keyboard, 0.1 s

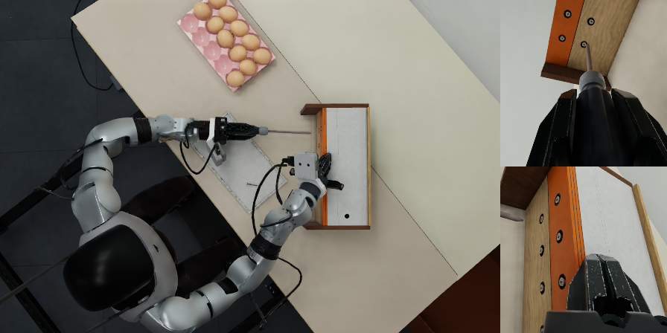R 183 1091 63, 46 50 73, 82 -56 -13, 0. L 4 1151 129, 100 7 -3, -7 95 -29, 26. Camera 1221, 0 100 4, 100 0 0

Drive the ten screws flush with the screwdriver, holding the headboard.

L> f1 x26
